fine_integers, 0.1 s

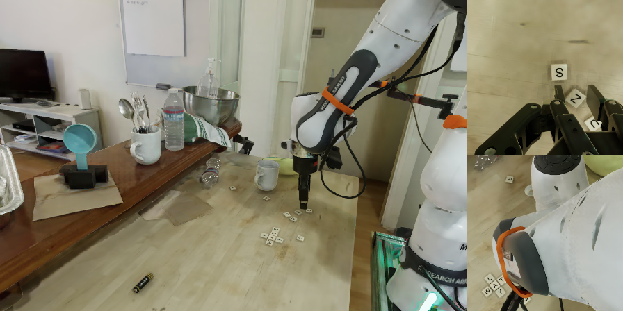R 310 -196 37, -11 -2 -99, -13 99 0, 32. Camera 223 634 518, 35 -86 -38, -92 -39 5
30968,-19596,3731,2022,-30280,126,3191

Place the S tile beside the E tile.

29854,-20682,3617,2781,-31026,106,3146
